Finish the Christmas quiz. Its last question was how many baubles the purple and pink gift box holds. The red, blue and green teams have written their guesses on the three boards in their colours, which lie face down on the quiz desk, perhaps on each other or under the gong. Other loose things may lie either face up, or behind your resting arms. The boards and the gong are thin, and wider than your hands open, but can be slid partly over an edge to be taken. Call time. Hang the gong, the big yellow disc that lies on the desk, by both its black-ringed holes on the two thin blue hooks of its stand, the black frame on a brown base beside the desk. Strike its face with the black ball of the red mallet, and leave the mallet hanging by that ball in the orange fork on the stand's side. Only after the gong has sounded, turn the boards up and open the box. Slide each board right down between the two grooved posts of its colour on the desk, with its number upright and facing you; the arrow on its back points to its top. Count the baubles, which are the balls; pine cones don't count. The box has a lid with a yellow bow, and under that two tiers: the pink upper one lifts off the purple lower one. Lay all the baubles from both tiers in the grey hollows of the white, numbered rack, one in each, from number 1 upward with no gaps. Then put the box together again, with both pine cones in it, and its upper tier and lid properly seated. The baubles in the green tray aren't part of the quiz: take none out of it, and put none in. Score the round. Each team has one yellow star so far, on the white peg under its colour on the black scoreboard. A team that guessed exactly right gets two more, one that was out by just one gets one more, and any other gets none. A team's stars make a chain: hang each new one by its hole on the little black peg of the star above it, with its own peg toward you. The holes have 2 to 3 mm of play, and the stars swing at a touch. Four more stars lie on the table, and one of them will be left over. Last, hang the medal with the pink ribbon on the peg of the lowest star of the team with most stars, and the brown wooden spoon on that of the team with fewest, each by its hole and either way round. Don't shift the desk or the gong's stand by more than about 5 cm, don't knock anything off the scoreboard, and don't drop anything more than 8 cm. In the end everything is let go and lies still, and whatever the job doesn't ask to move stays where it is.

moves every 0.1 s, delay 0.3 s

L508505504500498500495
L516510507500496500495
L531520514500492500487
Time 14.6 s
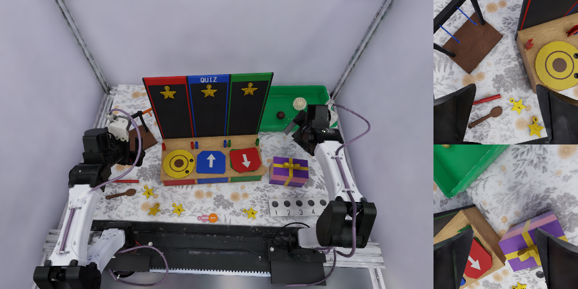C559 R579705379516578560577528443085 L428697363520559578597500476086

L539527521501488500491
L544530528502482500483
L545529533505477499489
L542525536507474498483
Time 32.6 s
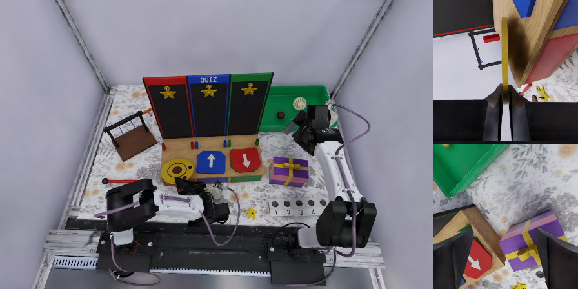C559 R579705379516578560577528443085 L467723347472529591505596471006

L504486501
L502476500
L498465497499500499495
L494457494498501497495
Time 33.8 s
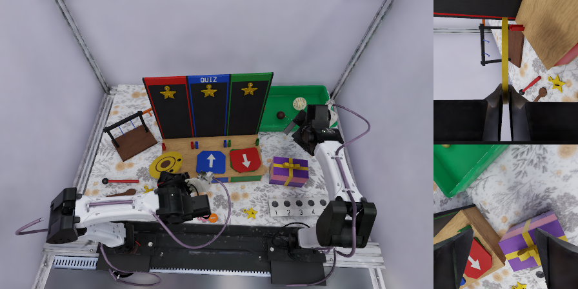C559 R579705379516578560577528443085 L457697341488541590532588465006

L483518510481518474495
L492519516482522472495
L501520527485527469495
L509522538487533466495
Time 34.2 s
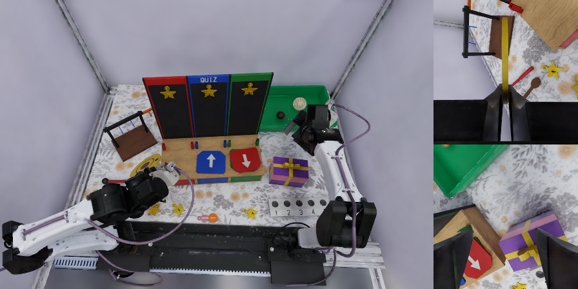C559 R579705379516578560577528443085 L438695340502555583554570453006

L508524551489536460495
L500525563492535455495
L492529577494533450495
L487528589498531447495
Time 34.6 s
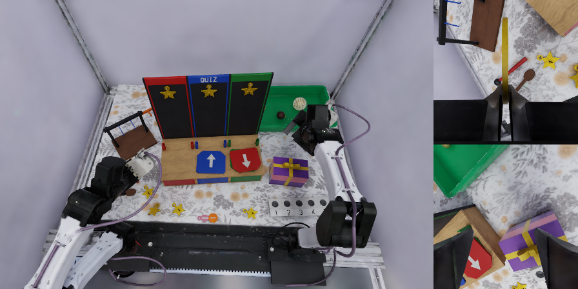C559 R579705379516578560577528443085 L426701343512568573566549443006

L485518593506527451495
L486511592514522459495
L494501574519518472495
L503486554522514483495
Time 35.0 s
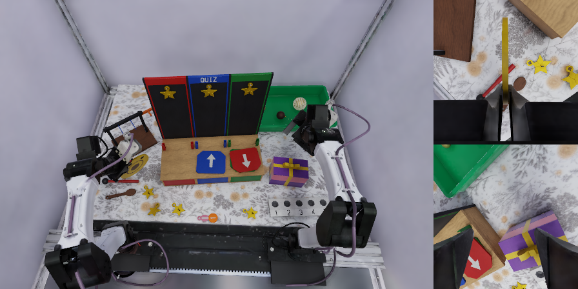C559 R579705379516578560577528443085 L419715356540577550569511429006

L506478542520511488495
L504484535515508489495
L508491524511507489495
L510493517509506490495
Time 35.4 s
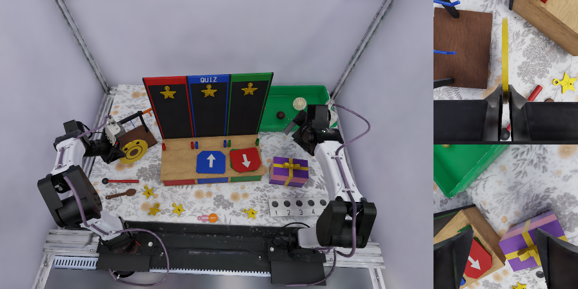C559 R579705379516578560577528443085 L412721375560565546563497422006

L512491512509505490495
L512489511509504490495
L512489511508504490495
L512489511508504490495
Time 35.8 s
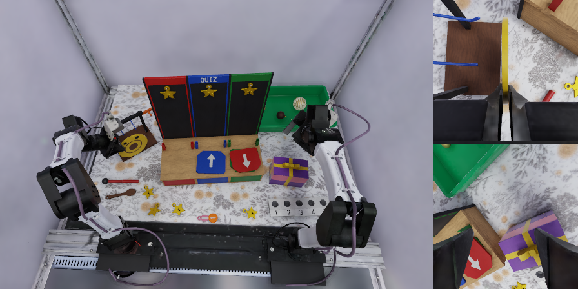C559 R579705379516578560577528443085 L411721379562563547560500420006

L512490510508504490495
L510491509507503491495
L509492506505502493495
L507493504504502494495
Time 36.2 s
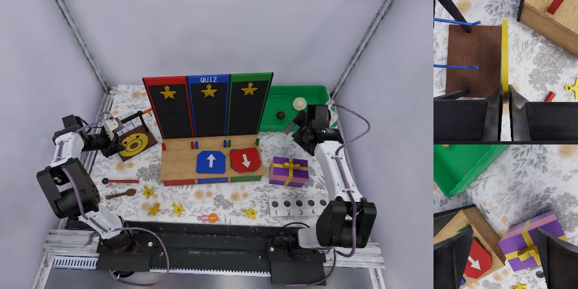C559 R579705379516578560577528443085 L411721381565560547559500419006

L506495501502501496495
L504497500
L502499499
hold
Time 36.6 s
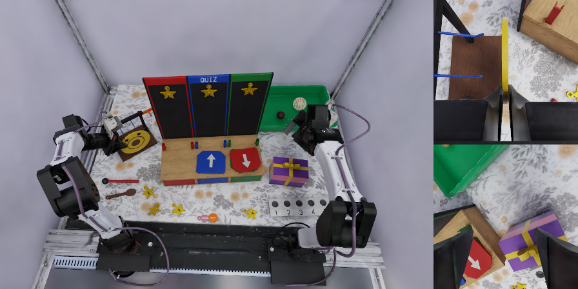C559 R579705379516578560577528443085 L413719382569554549557501418006

hold
hold
hold
L498501501
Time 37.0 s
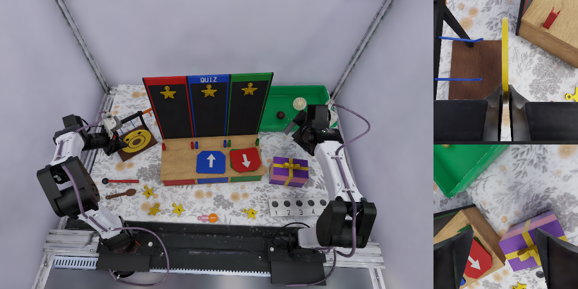C559 R579705379516578560577528443085 L414718383569553549557501418006

L496502503
L494503505
L492504507
L491504507499501501495
L491504506
L491504506
L492504504
L495504502
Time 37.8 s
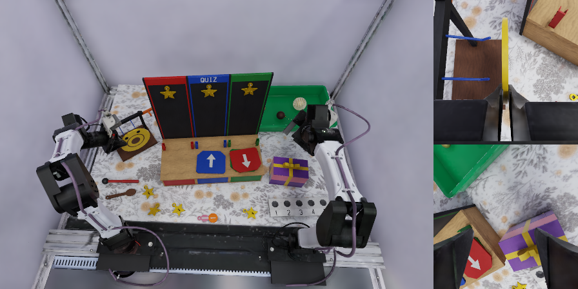C559 R579705379516578560577528443085 L412719385569553549557501418006

L497502500
L499502499
hold
L499501499
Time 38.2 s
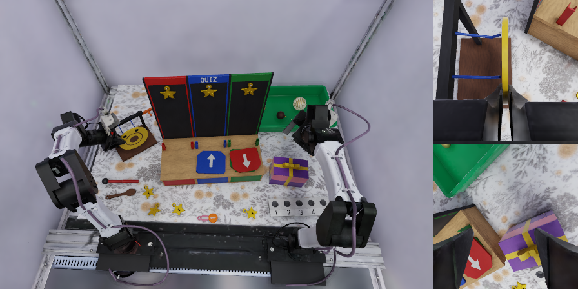C559 R579705379516578560577528443085 L410720387569553549557501418006

hold
hold
L499502499
L499502499
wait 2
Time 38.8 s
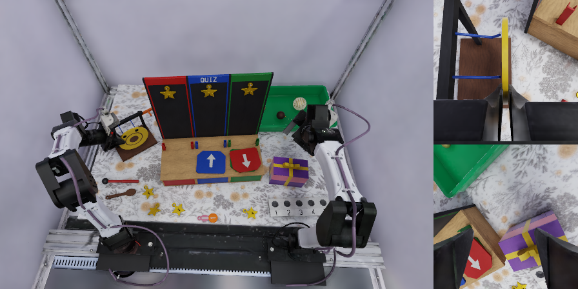C559 R579705379516578560577528443085 L410720387570553548556501417006

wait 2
L499500501
L498500502
L498501503500501501495
L498502503
L498503502
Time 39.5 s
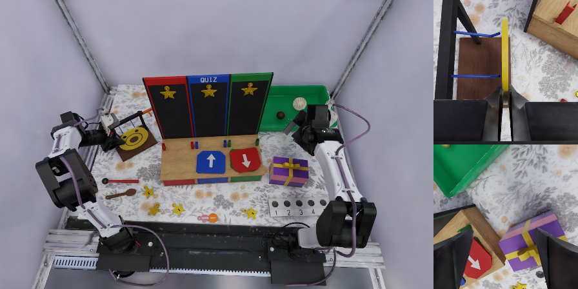C559 R579705379516578560577528443085 L410720387570553548556501417006

L498503502
L499502502
hold
hold
